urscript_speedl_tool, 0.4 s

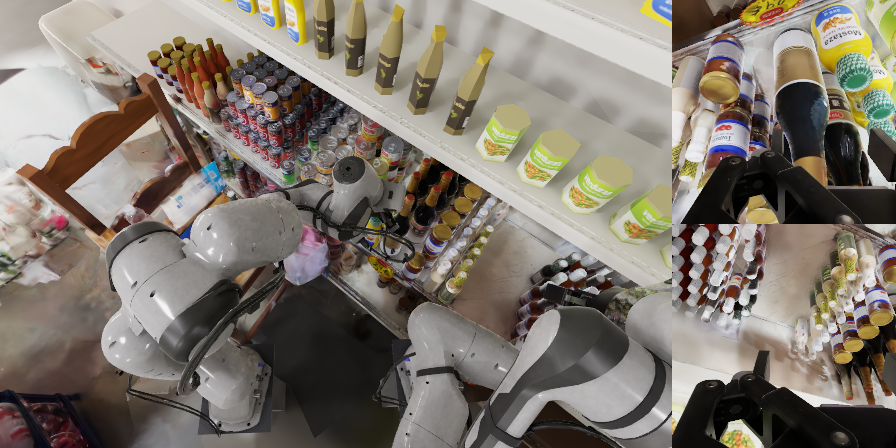R 438 611 181, 20 88 43, -94 5 34, 89. L 156 899 515, 36 91 21, -49 0 87, 70. Camera 1275, 1 88 48, 100 -1 0

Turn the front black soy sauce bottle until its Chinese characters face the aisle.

speedl(in_tool([0.000, 0.000, 0.000, 0.00, 0.00, 0.00]), a=5) # right
rq_move(0) # right
speedl(in_tool([-0.044, -0.028, -0.019, -0.24, -0.03, -0.46]), a=5) # left
rq_move(54) # left
